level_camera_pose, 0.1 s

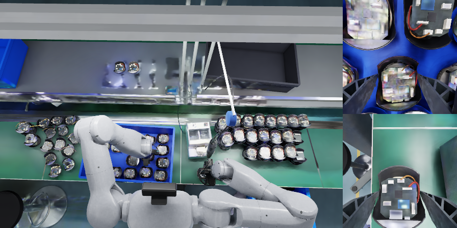R 177 1205 81, -26 96 1, 3 0 100, 64. L -158 1232 186, 2 100 -1, 0 -1 -100, 64. Camera 1254, -1 94 35, 100 1 0
R544801270474596501503500600064 L461808296502600499500499400064

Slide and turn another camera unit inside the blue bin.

R541803270473596501503500600050 L460808294500600500494500400050
